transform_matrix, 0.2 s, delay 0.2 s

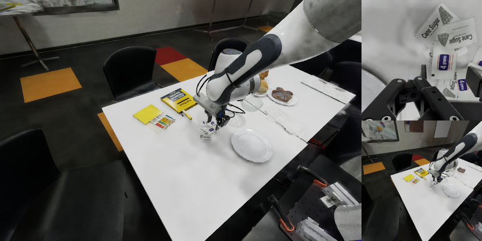R 568 51 44, -5 0 -100, 100 -4 -5, 56. Camera 248 525 611, 54 -45 -72, -58 -81 7
matrix: 0.045 0.998 -0.053 0.568 0.999 -0.045 -0.001 0.051 -0.004 -0.053 -0.999 0.044; gripper: 0.056

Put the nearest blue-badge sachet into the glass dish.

matrix: 0.064 0.997 -0.053 0.568 0.998 -0.064 0.003 0.054 0.000 -0.053 -0.999 0.035
